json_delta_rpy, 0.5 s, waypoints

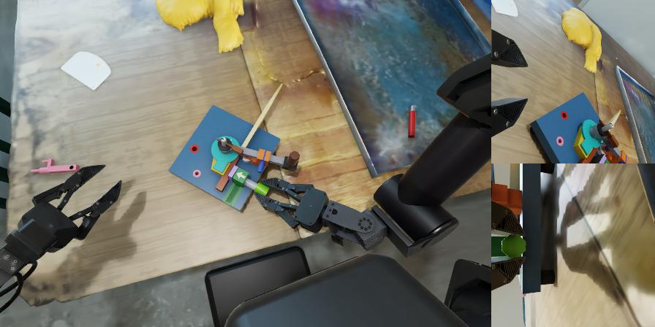R 300 -38 65, 61 65 -46, -73 69 0, 26. L 383 279 171, 67 -56 -49, -74 -46 -49, 40. Camera 170 38 709, 31 -8 -95, -25 -97 0

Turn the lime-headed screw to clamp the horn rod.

{"right": {"position": {"x": 0.6, "y": -0.3, "z": 2.1}, "rotation": {"roll": 4.0, "pitch": 4.3, "yaw": 0.1}, "grip": 0.00}, "left": {"position": {"x": -0.1, "y": -0.1, "z": 0.0}, "rotation": {"roll": 0.1, "pitch": 0.0, "yaw": -0.1}, "grip": 0.39}}
